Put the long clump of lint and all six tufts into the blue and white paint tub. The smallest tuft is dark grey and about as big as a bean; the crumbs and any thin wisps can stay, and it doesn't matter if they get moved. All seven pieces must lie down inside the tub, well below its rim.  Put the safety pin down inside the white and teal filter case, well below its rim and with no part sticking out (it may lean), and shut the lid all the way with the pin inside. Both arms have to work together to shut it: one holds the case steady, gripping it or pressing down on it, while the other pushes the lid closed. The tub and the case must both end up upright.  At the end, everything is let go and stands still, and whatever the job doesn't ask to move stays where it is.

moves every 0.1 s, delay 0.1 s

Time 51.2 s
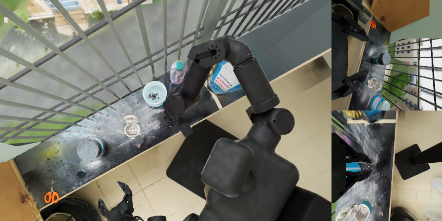C585 R510833275501600502415502447026e550711322 L435796190443558558573504568103e544787139

R481442515503515503490
R474449523503516503490
R464473538504516504490
R458493545503515504490
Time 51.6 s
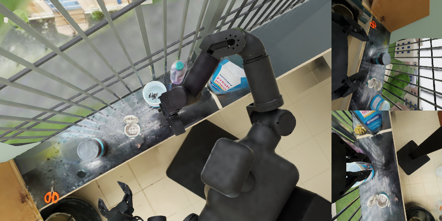C585 R503813282499600506406502466026e556701325 L435796190443558558573504568103e544787139

R465504543502514501490
R471505536502511501490
R480504522502507501490
R488502512501504500490
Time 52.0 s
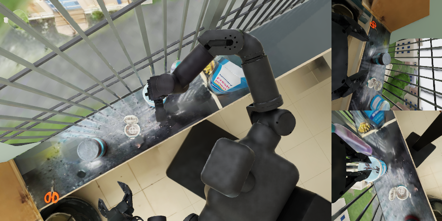C585 R490813298498599510401500483026e555702324 L435796190443558558573504568103e544787139

R495501504
R498500501
hold
hold
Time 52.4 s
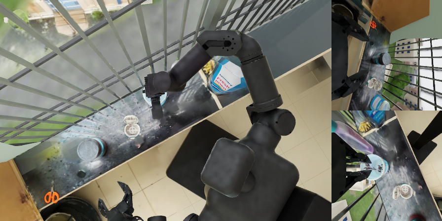C585 R488814301498599511401500486026e554704324 L435796190443558558573504568103e545787139

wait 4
R499512500 L505508512501503500491
R499523501 L509516523501505500491
R500541501 L517528537502508499493
R500553502 L521533546503510499500e516494493
R503552501 L524538549503510498500e511493488
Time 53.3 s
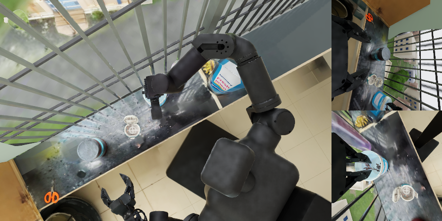C585 R486825301497599511401499485026e551709323 L439802201447556564579504562095e548787140

R504544501 L524538546501511499500
R503529501 L525537549502512499500
R502519501 L524537549502511499500
R500510501500500500514 L523537549502511499500e484500489
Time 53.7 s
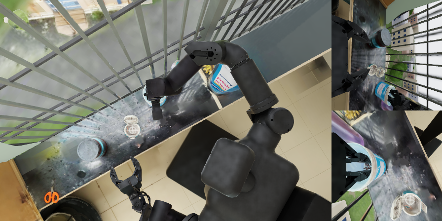C585 R487840301499599511401500486026e547719321 L448816221458554573587502549095e550786138

R500506501500500500510 L522535550503511500500e476501488
R500502501500500500508 L519533543501511501500
L519530541501510500500
L511519530501507500500
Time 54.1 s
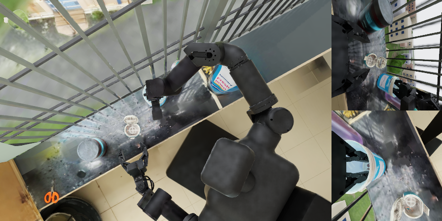C585 R487841301499599510401500486034e547720320 L456830240469551580593500536095e544786136

L506511519501504500500e482501497
L502504508e487499493
L501503501
hold
